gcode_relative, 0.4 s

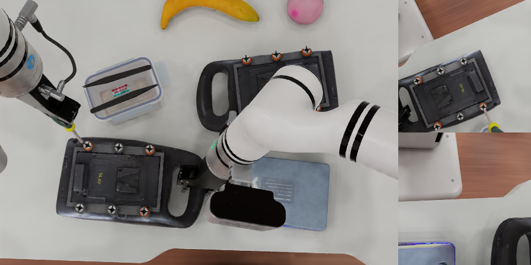R 258 65 43, -13 35 -93, 9 93 34, 34. L 316 228 263, 2 6 -100, 42 90 6, 19. Camera 139 9 800, 27 7 -96, 2 -100 -7

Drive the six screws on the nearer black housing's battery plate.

T1 G91 G1 X0.0 Y0.0 Z0.0 A0.0 B0.0 C0.0 S0.0
T2 G91 G1 X0.0 Y0.4 Z-0.4 A-1.1 B-2.3 C48.8 S0.0
